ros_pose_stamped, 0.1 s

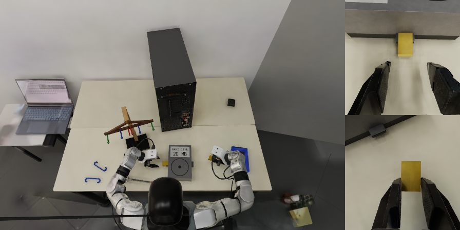R 300 -240 69, 27 51 -82, 89 -45 1, 21. L 295 73 45, -4 -69 -72, -100 2 3, 45. Camera -83 -37 1147, 53 2 -85, -1 -100 -3
right_pose: {position: {x: 0.2999, y: -0.2402, z: 0.0692}, orientation: {x: -0.811, y: -0.502, z: -0.259, w: 0.153}}
right_gripper: {position: 0.0211}
left_pose: {position: {x: 0.2954, y: 0.0731, z: 0.0453}, orientation: {x: 0.654, y: -0.658, z: 0.251, w: 0.277}}
left_gripper: {position: 0.0448}

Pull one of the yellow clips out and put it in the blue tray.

right_pose: {position: {x: 0.3073, y: -0.2599, z: 0.0788}, orientation: {x: -0.850, y: -0.421, z: -0.290, w: 0.131}}
right_gripper: {position: 0.0000}
left_pose: {position: {x: 0.2962, y: 0.0711, z: 0.0493}, orientation: {x: 0.649, y: -0.658, z: 0.259, w: 0.281}}
